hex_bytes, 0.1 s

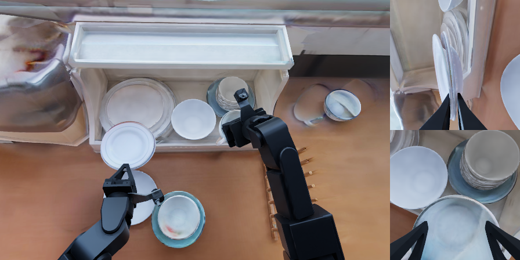R 154 640 285, -23 84 49, 90 -1 44, 78. L -154 655 155, -4 40 91, 1 91 -40, 9. Camera 782, 5 92 38, 100 -5 0

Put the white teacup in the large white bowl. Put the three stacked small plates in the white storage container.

86477E85780A8017D90098007BD8A5800800800FFF
